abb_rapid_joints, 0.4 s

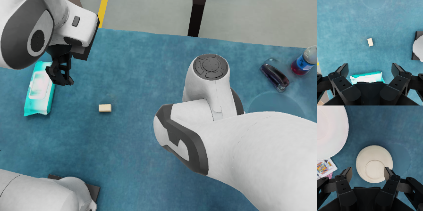R joints -1 -7 32 -159 7 150 137, 324 -72 99, -4 -3 -100, -38 93 -1, 64. L joints 1 -41 -1 -154 -1 112 44, 326 250 309, -2 0 -100, -100 -2 2, 85. Camera 81 -21 891, 31 8 -95, 24 -97 0
T_ROB_R: MoveAbsJ [-1.3,-6.7,31.6,-159.3,6.9,150.5,136.9], vmax, fine, tool0;
T_ROB_R: g_MoveTo 64.0;
T_ROB_L: MoveAbsJ [0.6,-40.7,-0.6,-153.7,-0.5,112.2,44.0], vmax, fine, tool0;
T_ROB_L: g_MoveTo 84.9;

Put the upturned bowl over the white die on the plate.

T_ROB_R: MoveAbsJ [-1.2,-0.4,32.0,-156.8,2.3,152.3,142.4], vmax, fine, tool0;
T_ROB_R: g_MoveTo 63.9;
